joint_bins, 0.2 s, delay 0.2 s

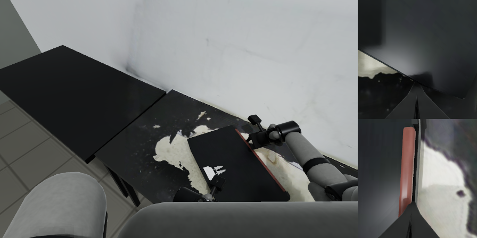R joints -8 23 -5 -76 2 44 -38, 550 -260 21, 38 35 -86, 39 -90 -20, 0. L joints 33 20 -38 -124 3 66 -3, 252 -77 18, 13 -50 -86, -54 -76 36, 0. Torso joints 720. Base. Camera 64 60 708, 68 0 -73, 0 -100 -1

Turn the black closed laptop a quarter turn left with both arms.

126 128 125 129 125 126 126 0 125 131 124 129 127 129 125 0 128 128 128 128
